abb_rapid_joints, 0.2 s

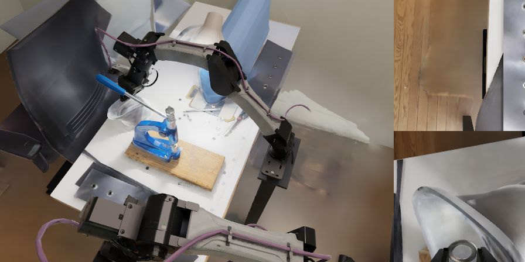R joints -1 139 131 -59 -26 13, 561 -173 142, 37 42 -83, -7 -88 -47, 16. L joints 13 73 91 -79 5 10, 270 278 323, 49 2 -87, 3 -100 0, 90. Camera 53 369 977, 22 -51 -83, -92 -39 0
T_ROB_R: MoveAbsJ [-1.4,138.7,131.1,-58.9,-25.5,13.1], vmax, fine, tool0;
T_ROB_R: g_MoveTo 15.7;
T_ROB_L: MoveAbsJ [13.1,73.0,90.9,-79.2,5.3,10.1], vmax, fine, tool0;
T_ROB_L: g_MoveTo 89.6;

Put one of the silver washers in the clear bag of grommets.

T_ROB_R: MoveAbsJ [-1.2,138.8,130.3,-59.0,-26.1,13.0], vmax, fine, tool0;
T_ROB_R: g_MoveTo 11.5;
